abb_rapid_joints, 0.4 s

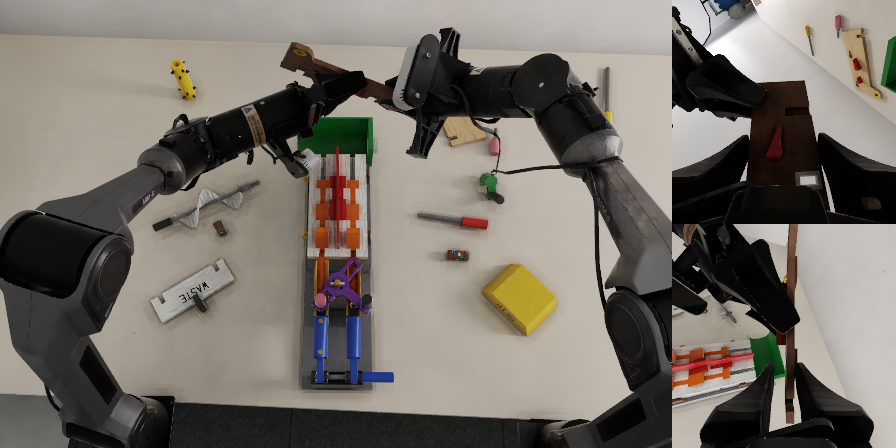R joints 17 103 -88 50 46 -93, 428 -37 254, 40 68 -61, 92 -24 32, 20. L joints -17 110 -66 62 -54 76, 441 23 244, 51 -86 -7, 39 30 -87, 68. Camera -3 12 840, 38 3 -93, 5 -100 -1
T_ROB_R: MoveAbsJ [16.6,102.6,-88.0,50.3,46.5,-93.1], vmax, fine, tool0;
T_ROB_R: g_MoveTo 19.9;
T_ROB_L: MoveAbsJ [-17.0,110.4,-66.4,61.6,-54.1,76.4], vmax, fine, tool0;
T_ROB_L: g_MoveTo 68.0;

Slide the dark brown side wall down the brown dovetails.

T_ROB_R: MoveAbsJ [17.1,103.4,-89.2,50.5,45.7,-92.7], vmax, fine, tool0;
T_ROB_R: g_MoveTo 20.4;
T_ROB_L: MoveAbsJ [-17.0,110.3,-66.4,61.5,-54.0,76.4], vmax, fine, tool0;
T_ROB_L: g_MoveTo 54.2;
